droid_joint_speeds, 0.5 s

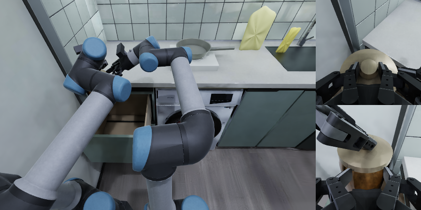R joints -172 -75 68 -81 -31 -92, 540 227 1008, -14 84 -52, 99 16 -1, 60. L joints -203 -105 94 -104 -52 -51, 520 291 1045, 55 44 -71, 61 -79 -1, 37. Camera -126 -66 1496, 68 4 -73, 4 -100 -2

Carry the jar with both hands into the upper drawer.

[0.03, 0.01, 0.04, 0.06, -0.07, -0.14, 0.30, -0.02, -0.05, 0.10, 0.09, 0.02, -0.19, 1.00]
